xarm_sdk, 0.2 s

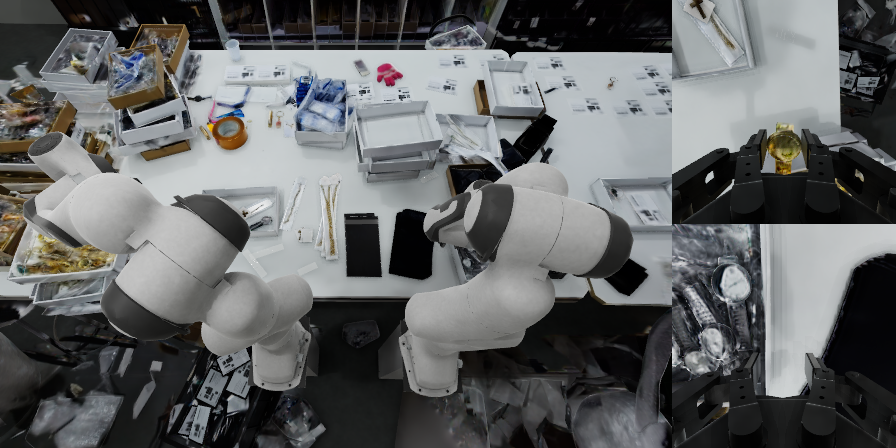R 319 -323 49, -2 -1 -100, -13 99 0, 43. L 263 637 265, -1 0 -100, -100 7 1, 33. Camera -164 43 1113, 45 2 -89, 3 -100 -1
right.set_servo_cartesian([318.8, -322.6, 49.2, -179.8, -0.9, -172.3])
right.set_gripper_position(426)
left.set_servo_cartesian([262.8, 636.8, 264.8, 179.5, -0.3, -93.8])
left.set_gripper_position(326)

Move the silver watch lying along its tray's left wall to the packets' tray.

right.set_servo_cartesian([321.8, -326.5, 43.2, -179.8, -0.3, -172.1])
left.set_servo_cartesian([314.5, 587.3, 240.0, 180.2, -0.3, -98.9])
left.set_gripper_position(0)
